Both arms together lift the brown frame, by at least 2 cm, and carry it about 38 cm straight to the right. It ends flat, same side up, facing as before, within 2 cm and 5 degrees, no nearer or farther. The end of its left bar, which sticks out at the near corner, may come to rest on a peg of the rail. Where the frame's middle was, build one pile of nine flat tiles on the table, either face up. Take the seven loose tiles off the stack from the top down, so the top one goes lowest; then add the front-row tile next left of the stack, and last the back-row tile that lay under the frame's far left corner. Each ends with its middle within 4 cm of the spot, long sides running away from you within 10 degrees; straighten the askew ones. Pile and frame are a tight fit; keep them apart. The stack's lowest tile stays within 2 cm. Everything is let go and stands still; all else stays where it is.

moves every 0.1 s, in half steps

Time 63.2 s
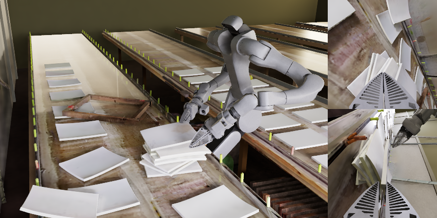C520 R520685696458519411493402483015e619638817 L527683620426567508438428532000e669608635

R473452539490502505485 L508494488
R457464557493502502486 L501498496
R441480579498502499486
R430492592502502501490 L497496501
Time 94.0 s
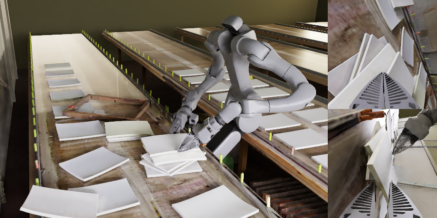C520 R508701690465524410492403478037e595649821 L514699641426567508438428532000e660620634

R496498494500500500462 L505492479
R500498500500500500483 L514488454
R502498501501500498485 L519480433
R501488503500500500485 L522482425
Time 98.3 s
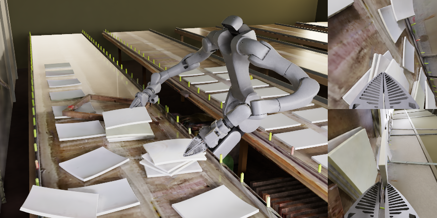C520 R447689758459517410494401484012e551638834 L520694620426567509438428532000e662612630

R509546518 L486548527
R507550515 L486546523
R499538510500504500490 L488540515
R493526502 L486522529
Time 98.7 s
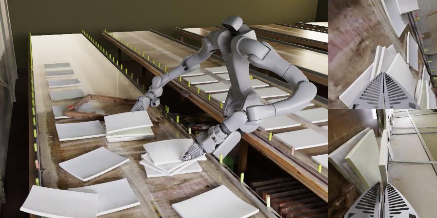C520 R449697761457517411493402484012e550640831 L518705628426567509438428532000e660617631

R496526499 L480506544
R494514498504502499521 L478498556
R495508496510502497521 L480496559
R501512498518500491517 L482496545
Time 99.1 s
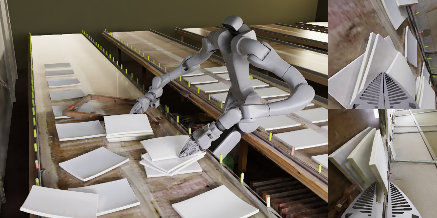C520 R447699761457522413490402480030e551640832 L514706640426567509438428532000e659621634

R502518501525500488500 L486496527
R506516502523498489500 L495492502
R507518505518498491500 L501488485
R499512521510500497500 L505488479
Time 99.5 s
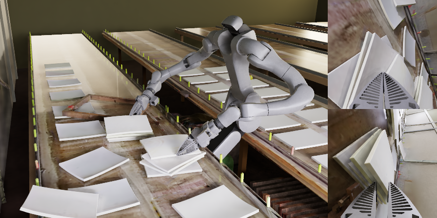C520 R448701761459536416484407468031e553637836 L513703640426566508439428532000e659622634

R498506535 L508490484
R503486539 L505498491
R510466533 L503502497
R529468508503498499507
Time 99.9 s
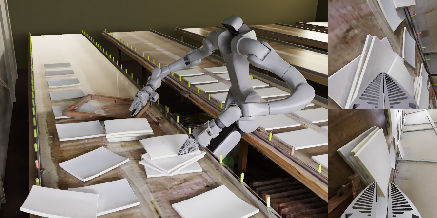C520 R448694767458535416485406468033e555633840 L514702638426566508439428532000e659621634

R547482487505498498507 Le502508507
R566494457 Le502508507
R583504434504498495500
R597510417502498494500
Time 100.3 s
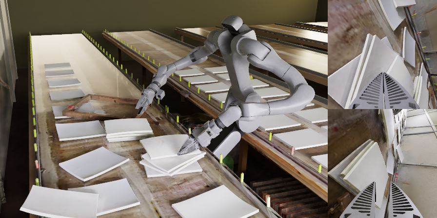C520 R460690756460537416486407466037e566629845 L514703639426567508439428532000e660622634

R599508412503498497500
R600508408
R596506408501498498500
R591508409503498499500
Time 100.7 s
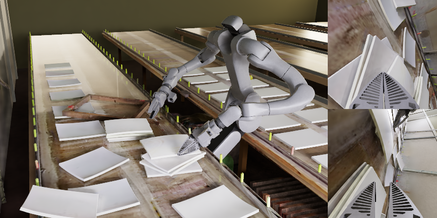C520 R477689739462538415486408465037e579630845 L514703638426567508438428532000e659622634

R594510408503498497500
R590516406
R587526410501498498500
R576540416
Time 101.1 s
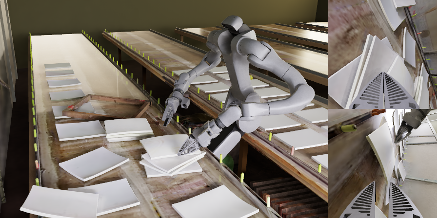C520 R500695717467540415485409462037e590634841 L514703638426567508438428532000e660622634

R564550419
R547548434
R534542446
R518534466
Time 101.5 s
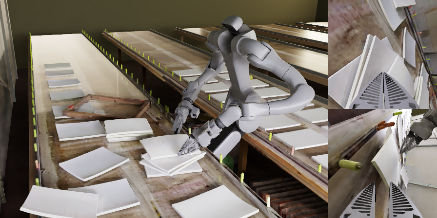C520 R512704705467541415486409462037e596639834 L514703638426567508438428532000e660622634

R505520479
R497510490
R495504496
R494502500
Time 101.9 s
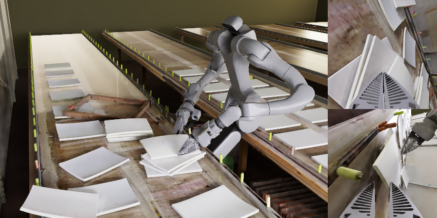C520 R513706703466540415485408463037e598641831 L514703638426567508438428532000e660622634

R496502501
R496502501
R496502501
R498502499
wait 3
R491502490
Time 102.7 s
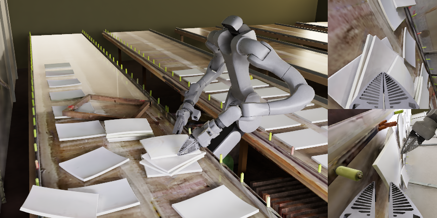C520 R513706703465540415485408463037e598641831 L514703638426567508438428532000e660622634

R483504481
R475504468502498501500
R475502455
R478496459
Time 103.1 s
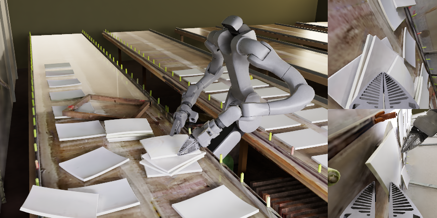C520 R508707696466540415485409462037e594646826 L514703638426567508438428532000e660622634

R484496467
R495494483500498500462 L511498493
R500490494500498500462 L520494486
R505490498500498500475 L545488475
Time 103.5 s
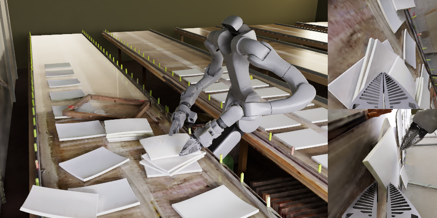C520 R507706692466540415486408463025e592648824 L516702636426567507438429533000e661621635

R504490501501500498475 L566480464
R503484503497500501476 L577484461
R502478505493500502490 L578486464
R499454508485498507490 L559492478
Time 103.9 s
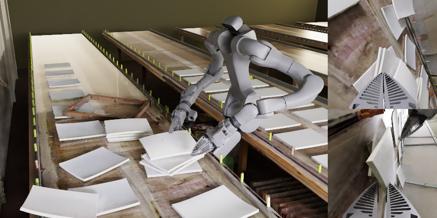C520 R506700692464534413488406468020e593647825 L530696624426567507439429533000e670610638

R499432508477498511479 L539498490
R499430515476498508482 L517496500
R495434521476498508486 L504498506
R479456537483498505486 L497498508
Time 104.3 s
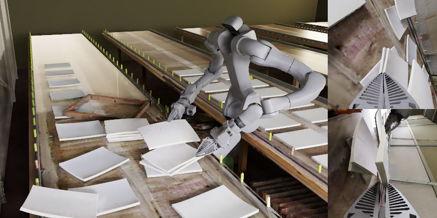C520 R503685695462516409495401485015e593645828 L534697623426567507438429533000e672608639

R465482551493500502486 L498496506
R445496572 L498496506
R431502588 L498496506
R422506596503500499490 L499498504
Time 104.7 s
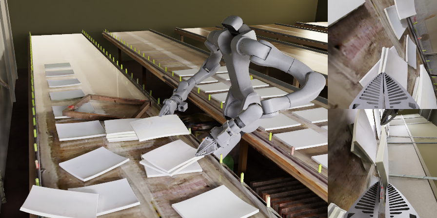C520 R490684711461514409495401487015e586642834 L534696624426567507438428533000e672608639

R418502596
R416500596503500499490
R412498599504502501490
R412496599
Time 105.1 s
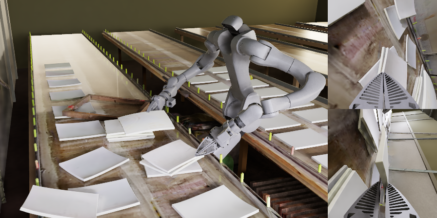C520 R472685731459515410494401486015e575638838 L534696624426567508438428532000e672608639

R411496598
R407492597503500499490
R409492595
R424490579
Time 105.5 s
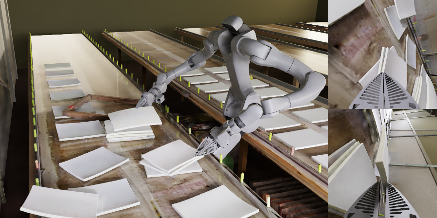C520 R455686751459517410493401485015e560636839 L534696624426567508438428532000e672608639

R432488567502500501490
R451486544
R467486529
R485490512
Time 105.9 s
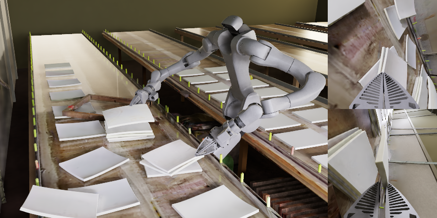C520 R446685759459517411493401484015e551636836 L534696624426567508438428532000e672608639

R497492503
R503494499
R504496499
R504496499
R504496499
R503496499
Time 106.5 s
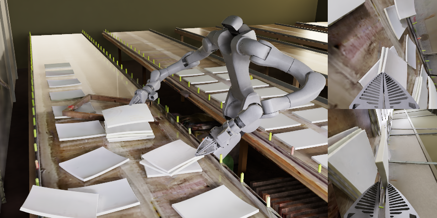C520 R446684759459517410493401484015e550635836 L534696624426567508438428532000e672608639

hold
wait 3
R499506502 L501508509
R500514506500502500490 L503516520
R498536512 L505532534
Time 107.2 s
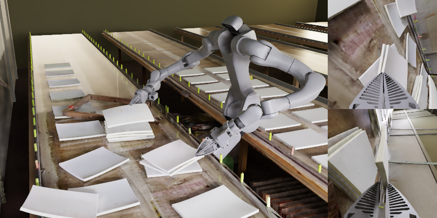C520 R446684760459517410493401485015e550635836 L534698626426567509439428532000e672608640

R497552514502504501490 L508544545
R492544510 L499546534
R492534506 L489546519
R490526503 L470528519
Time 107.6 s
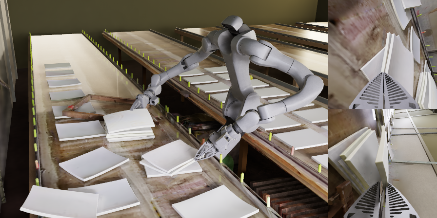C520 R447694762458518411493402484015e549638833 L534709636426567509438428531000e672614643

R491520501 L458508528
R492514497503502499518 L449498535
R494510498508502496518 L446496540
R497508497517502493515 L455492527
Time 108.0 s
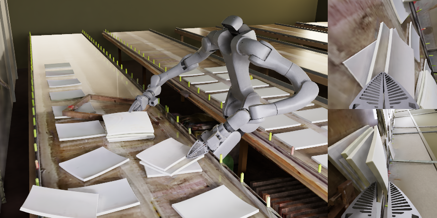C520 R446696761458521412491402481030e549639832 L525710645426567509438428531000e668621643

R502516501527500488500 L467492516
R505520504525500490500 L488490498
R503518510520500492500 L503486484
R499514527512500496500 L512488483
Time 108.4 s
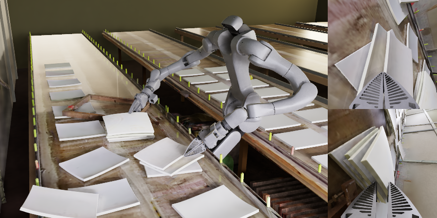C520 R446698761460535416485406468031e551635837 L523708645426567508439428532000e667622643

R494508542 L514488490
R497492544 L506492494
R502476537
R507462530500496500507
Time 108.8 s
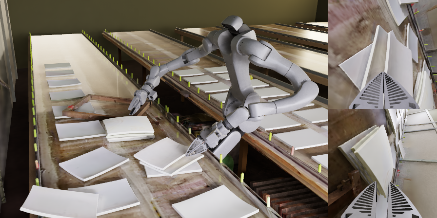C520 R445695769459537416485407467031e550631840 L524707644426567508438428532000e668621643

R515456524500492500507
R516466502500490500500
R526486475500488500500
R545494439500484500500
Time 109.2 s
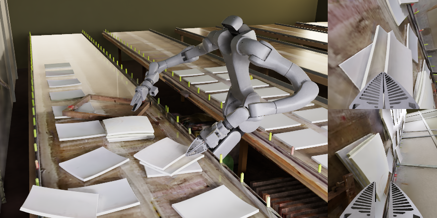C520 R449687768465535413487406467037e549628842 L524707644426567508438428532000e668621643

R561498417500484500500
R571504406500486500500
R578510398500486500500
R580512392498486499500
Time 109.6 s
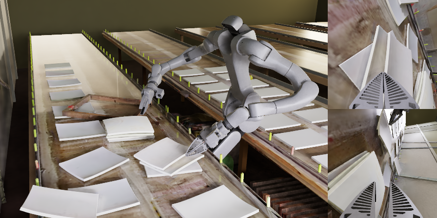C520 R464686749476535409492406466037e554628843 L524707644426567508438428532000e668621643

R576506391497486501500
R577506389498486499500
R577504389498486499500
R573500390497486501500
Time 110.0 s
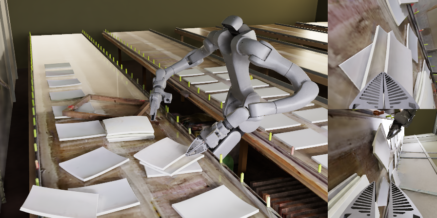C520 R483687724488533406495406467037e558634840 L524707644426567508438428532000e668621643

R569498388497486503500
R562512395497486503500
R557522399497488503500
R532546426497490503500
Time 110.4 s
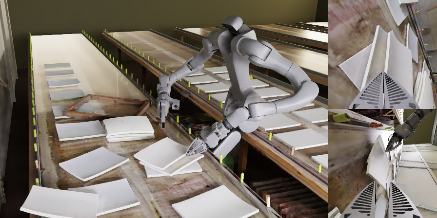C520 R498692704498532405499405468037e558642832 L524707644426567508438428532000e668621643

R515568450497492501500
R500580477497494501500
R493578489
R489558494500498500500
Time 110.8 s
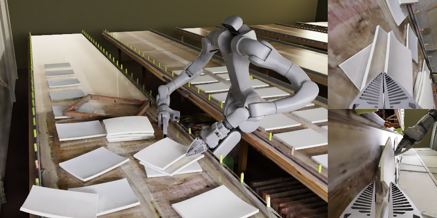C520 R500706700502531405502405469037e556648824 L524707644426567508438428532000e668621643

R494536494
R494516494
R499508496
R501504498
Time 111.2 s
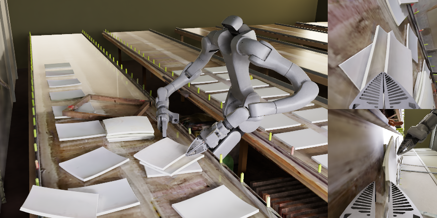C520 R499710700502531405501405469037e555649821 L524707644426567508438428532000e668621643

R501504498
R501506498
R501506498
R501502498
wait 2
R505502498504498499500
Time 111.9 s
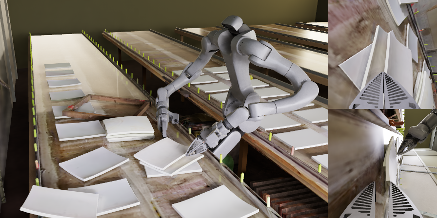C520 R499711699503531405501405469037e554650821 L524707644426567508438428532000e668621643

R508504496510496501500
R512498489512494502500
R510498489516494502500
R502496482510498501500
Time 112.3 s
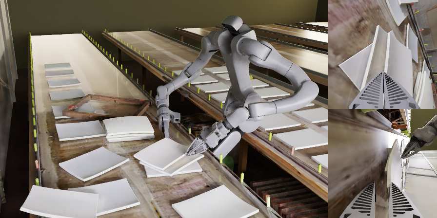C520 R502712697506540409503408460037e554650820 L524707644426567508438428532000e668620643

R498494476
R496494469 L503492492
R497496467 L505484485
R496494469 L514468467
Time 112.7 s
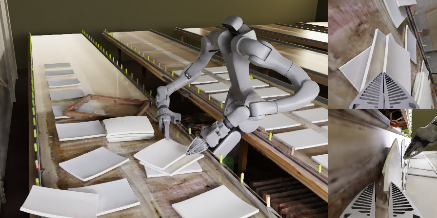C520 R502712692506541409503409459037e553651818 L524703641425566508439428532000e668619642

R495496473 L521456452
R495490485500500500463 L517466428498502495540
R494484494500500500463 L511478408496502494540
R496486501502500501469 L507488384494502494540
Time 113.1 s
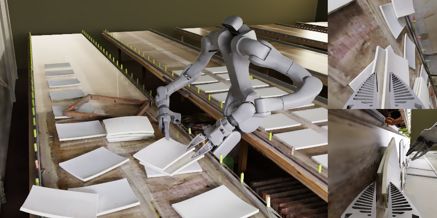C520 R502710688507540408503408460030e553652816 L527695624427568507438429534040e668612636

R496486505501500503470 L506494375492504493525
R495482507497500501471 L515496372490504492515
R497480509496502501472 L527498374490504492506
R496456511487502500473 L539502376490504492500
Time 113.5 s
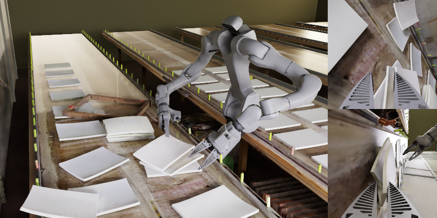C520 R502703688506535407503406465024e553651817 L531694598430571504436434540059e661605627

R495434513482500498475 L546504374488504492500
R495422513480500497478 L551506372489504490500
R497416514479500499482 L551506374489502490500
R495422521479504499484 L553504374488502492500
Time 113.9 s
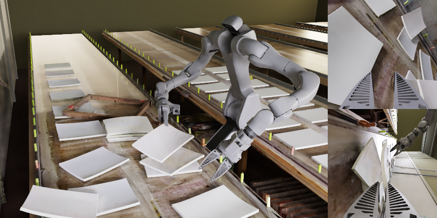C520 R501687690506521402502402479017e554649821 L541694573434575500434441546059e654599620

R489434530481506500484 L554504375488504492500
R479464554490516499484 L561502375489504490500
R465484575496524499490 L564500378487504489500
R459502600499532497490 L573500388487504489500
